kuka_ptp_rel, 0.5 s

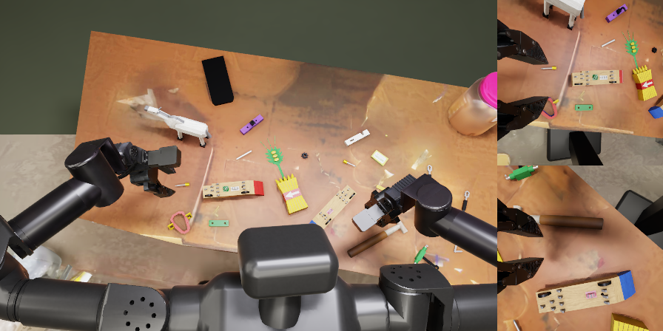R joints -39 -87 71 -128 21 12 64, 272 -345 75, -2 -2 -100, 84 54 -3, 35. L joints -95 84 -106 -128 27 36 -56, 352 270 180, 2 -34 -94, -100 -3 -1, 54. Camera 13 58 1315, 32 -1 -95, -1 -100 1

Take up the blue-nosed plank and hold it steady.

R: PTP_REL {A1 -1.04, A2 4.40, A3 -0.49, A4 0.21, A5 1.82, A6 0.07, A7 2.92}
R: GRIP(35.8)
L: GRIP(54.6)
